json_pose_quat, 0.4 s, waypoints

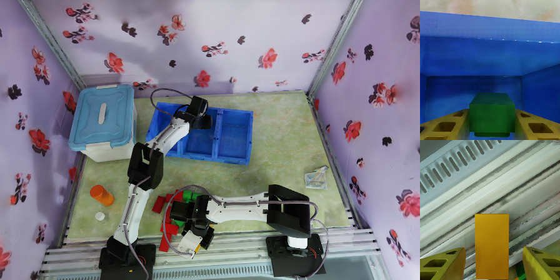R 32 53 46, -29 18 -94, 53 85 0, 46. L 549 0 68, 55 -27 -79, -22 -96 18, 31. Camera -105 -3 953, 53 -2 -85, -6 -100 -2
{"right": {"position": [0.032, 0.053, 0.046], "rotation": [0.165, -0.270, -0.947, -0.047], "gripper": 0.046}, "left": {"position": [0.549, 0.000, 0.068], "rotation": [0.119, 0.943, -0.080, 0.300], "gripper": 0.031}}

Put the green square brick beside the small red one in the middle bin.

{"right": {"position": [0.028, 0.056, 0.026], "rotation": [0.163, -0.272, -0.947, -0.053], "gripper": 0.045}, "left": {"position": [0.560, -0.005, 0.044], "rotation": [0.116, 0.948, -0.081, 0.287], "gripper": 0.000}}
